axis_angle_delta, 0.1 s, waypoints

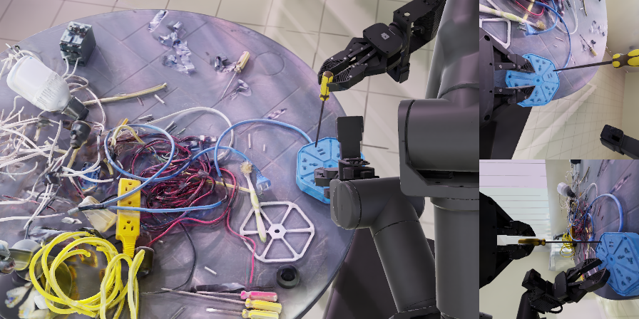R 233 -86 237, 58 80 -15, -81 58 2, 18. L 186 -26 47, 29 -61 -74, -90 -43 0, 33. Camera 66 798 1192, 22 -55 -80, -93 -37 0

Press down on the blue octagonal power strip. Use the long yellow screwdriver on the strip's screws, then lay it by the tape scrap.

right position: 0.0 -1.0 0.3; rotation: 0.00 -0.11 0.99 13.8; gripper: 0.0
left position: -0.1 0.3 -0.4; rotation: 0.94 0.32 0.09 0.7; gripper: 3.2
